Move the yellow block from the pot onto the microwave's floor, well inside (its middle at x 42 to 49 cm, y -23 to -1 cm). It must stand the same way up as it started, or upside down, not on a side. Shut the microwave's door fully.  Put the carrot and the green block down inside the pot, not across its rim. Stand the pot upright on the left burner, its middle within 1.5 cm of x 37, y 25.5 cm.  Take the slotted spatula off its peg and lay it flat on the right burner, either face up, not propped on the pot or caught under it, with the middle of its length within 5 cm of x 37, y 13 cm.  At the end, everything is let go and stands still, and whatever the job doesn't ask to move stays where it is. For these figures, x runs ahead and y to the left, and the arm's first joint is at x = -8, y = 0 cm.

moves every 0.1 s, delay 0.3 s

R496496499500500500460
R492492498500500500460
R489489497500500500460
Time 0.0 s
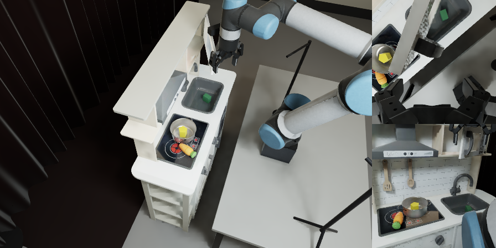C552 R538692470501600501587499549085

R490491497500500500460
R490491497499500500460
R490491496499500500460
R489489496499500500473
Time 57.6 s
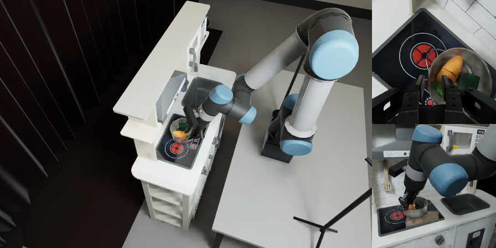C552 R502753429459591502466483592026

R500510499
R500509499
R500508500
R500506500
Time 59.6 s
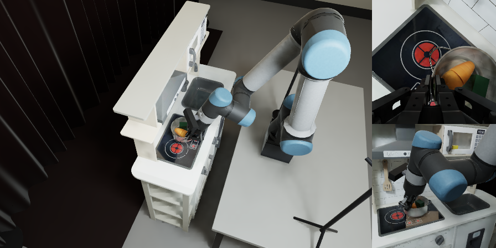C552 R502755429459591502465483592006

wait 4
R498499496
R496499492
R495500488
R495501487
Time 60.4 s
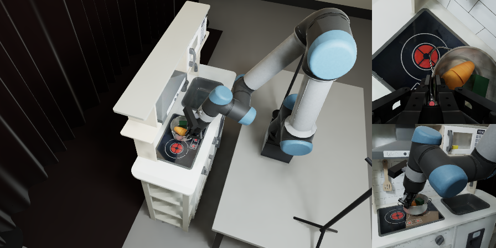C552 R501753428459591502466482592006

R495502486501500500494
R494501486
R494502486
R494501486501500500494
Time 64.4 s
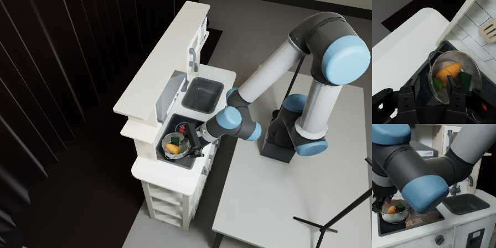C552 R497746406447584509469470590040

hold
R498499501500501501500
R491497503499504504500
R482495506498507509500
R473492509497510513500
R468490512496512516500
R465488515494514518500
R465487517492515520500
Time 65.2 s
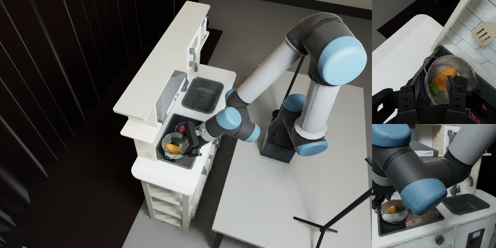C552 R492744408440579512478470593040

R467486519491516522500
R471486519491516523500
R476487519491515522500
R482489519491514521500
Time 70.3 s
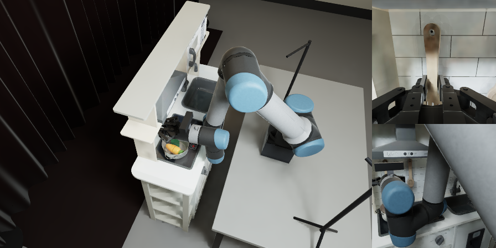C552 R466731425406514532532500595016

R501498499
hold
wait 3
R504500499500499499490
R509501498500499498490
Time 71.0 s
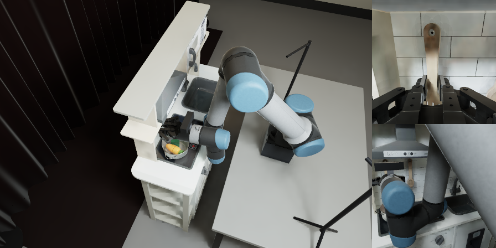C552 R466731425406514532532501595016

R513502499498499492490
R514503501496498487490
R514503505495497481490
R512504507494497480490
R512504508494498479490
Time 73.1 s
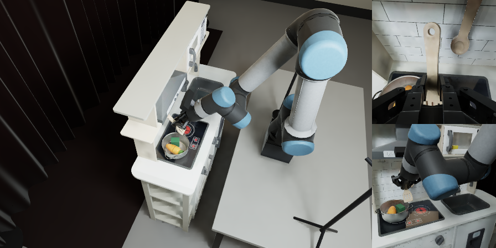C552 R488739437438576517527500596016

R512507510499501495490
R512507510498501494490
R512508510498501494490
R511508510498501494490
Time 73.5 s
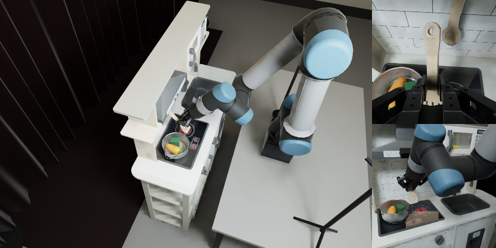C552 R492741440442580516527500596016

R512509509499501494490
R511510509499501493490
R511511509498501493490
R510511509498501492490
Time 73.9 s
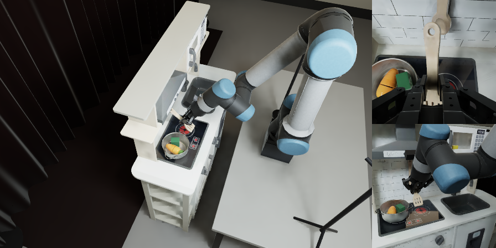C552 R496744443449584515529500596016

R509511509498501493490
R508511508498500492490
R508512508497501493490
R508513507497500492490
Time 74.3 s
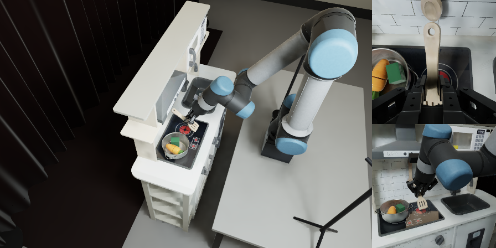C552 R500748446457589514530500595016

R507514507498501492490
R507515507498500491490
R507515507498501492490
R507516507497501492490
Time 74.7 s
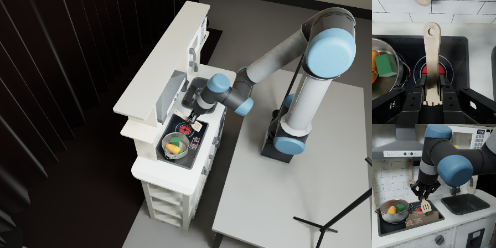C552 R503752448465593511531500595016

R506515507497501492490
R505515507497501492490
R505514506498500492490
R504515505498500493490
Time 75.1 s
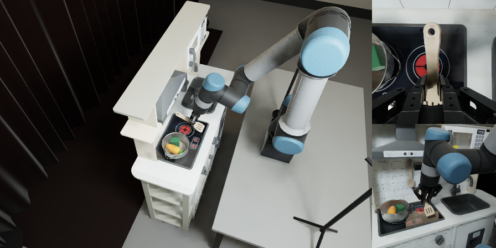C552 R506757450475596509532500595016

R503514504498500495490
R502513504499501497490
R501513503
R500513502
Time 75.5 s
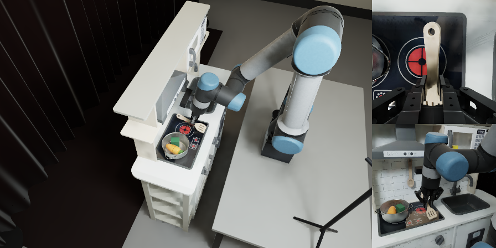C552 R508761452483598506532500595016

R500513501
R501510500
R501508500
R501506500499500499518
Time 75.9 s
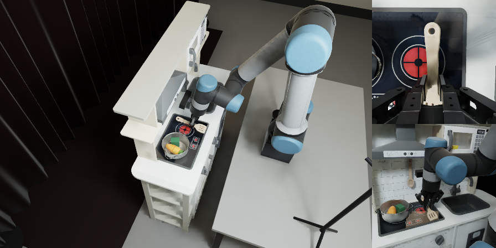C552 R507764453484598506533499594016

R501505500499500499518
R501504500500500499518
R501503500500500499509
R502498500
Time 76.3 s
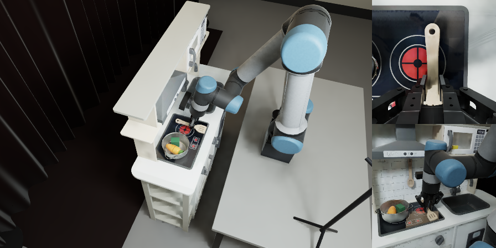C552 R507766453484598506533500594025

R502492500
R502486500
R502484500
R503483499501500502540
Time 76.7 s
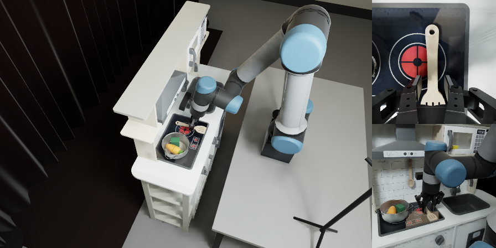C552 R508766452485599506533500594034

R504484499501500503540
R506485499501500504540
R507485498501500504537
R509485498502500504525
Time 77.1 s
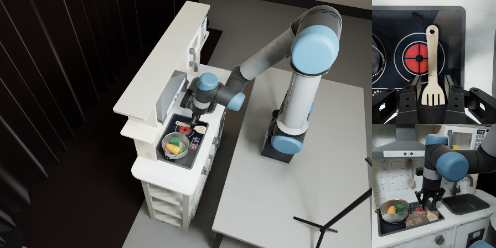C552 R509760452483598506533500594048

R509486497502500504513
R509486497502500504500
R508486497502500504500
R505491499501500503500
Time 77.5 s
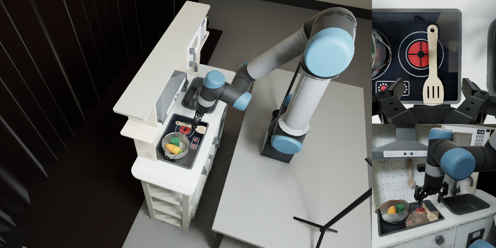C552 R512755451479597508533500594085

R502496500
hold
hold
hold
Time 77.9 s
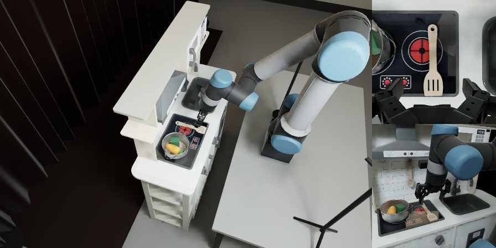C552 R514752450475596509533500594085

hold
hold
hold
hold
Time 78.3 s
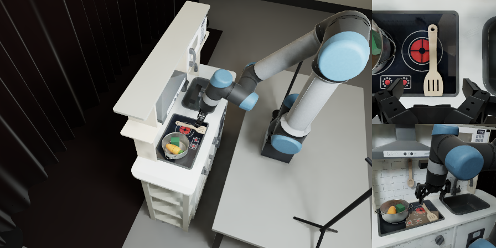C552 R514752450475596509533500594085

hold
hold
hold
hold
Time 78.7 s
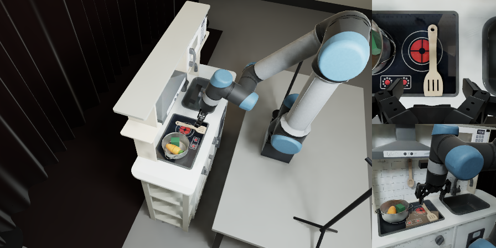C552 R514752450475596509533500594085

hold
hold
hold
hold
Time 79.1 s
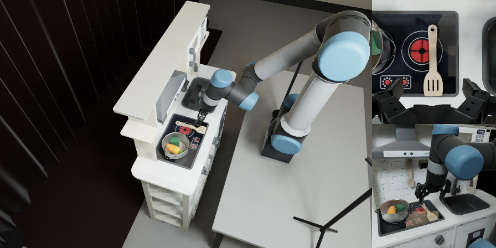C552 R514752450475596509533500594085

done
